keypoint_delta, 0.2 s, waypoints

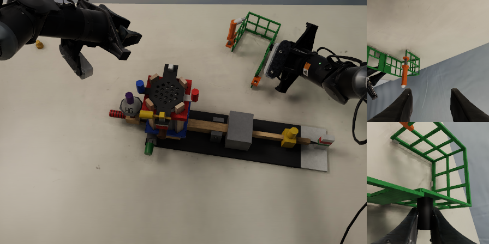R 241 652 523, -32 54 78, 33 -71 62, 14. L -106 534 473, 62 65 45, -59 0 81, 39. Camera 705, 1 90 44, 100 -1 0

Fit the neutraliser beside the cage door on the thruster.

R498489500502490508493511490 L500500500497500504503500496
